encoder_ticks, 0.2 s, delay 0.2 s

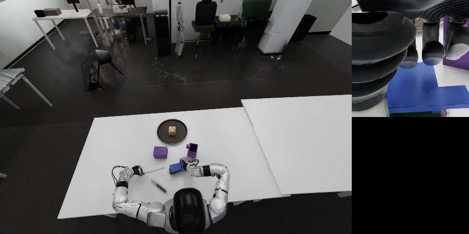R joints -72 -39 89 -19 45 63 -23, 306 -10 56, -11 28 -95, -98 -18 6, 51, tips -10 -71 134, -11 -135 132, 4 -79 86, 19 -84 84, 33 -87 74. L joints -42 80 -75 22 -33 2 -31, 273 277 40, -32 -57 -75, 85 18 -50, 13, tips -10 82 132, -12 108 132, -1 79 85, 14 83 83, 28 83 77. Camera -73 42 1062, 64 -2 -77, -6 -100 -2
1234,1604,3063,1830,2558,2768,1790,51,-10,-71,134,-11,-135,132,4,-79,86,19,-84,84,33,-87,74,1570,2953,1196,2295,1672,2069,1697,13,-10,82,132,-12,108,132,-1,79,85,14,83,83,28,83,77

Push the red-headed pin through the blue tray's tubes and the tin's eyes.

1236,1623,3066,1843,2558,2785,1792,5,-10,-71,134,-11,-135,132,4,-79,86,19,-84,84,33,-87,74,1570,2953,1196,2295,1672,2069,1697,0,-10,82,132,-12,108,132,-1,79,85,14,83,83,28,83,77
